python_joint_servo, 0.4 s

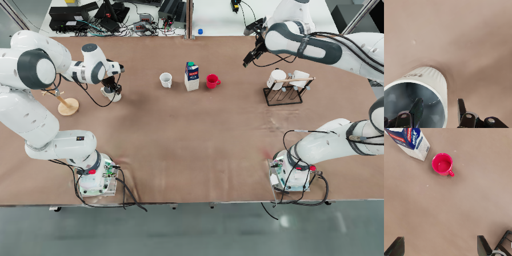R joints 29 -21 -3 -134 8 124 -16, 423 -284 351, 9 19 -98, 65 -75 -8, 85. L joints 3 5 -10 -148 3 155 19, 440 472 83, -1 0 -100, -47 -89 0, 43. Camera -280 28 1127, 41 -2 -91, -2 -100 1
right.servo_j([0.501, -0.364, -0.057, -2.345, 0.144, 2.165, -0.287])
right.gripper.move(0.085)
left.servo_j([0.046, 0.095, -0.180, -2.580, 0.052, 2.698, 0.332])
left.gripper.move(0.043)

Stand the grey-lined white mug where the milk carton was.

left.servo_j([0.049, 0.088, -0.181, -2.586, 0.049, 2.699, 0.333])
left.gripper.move(0.048)
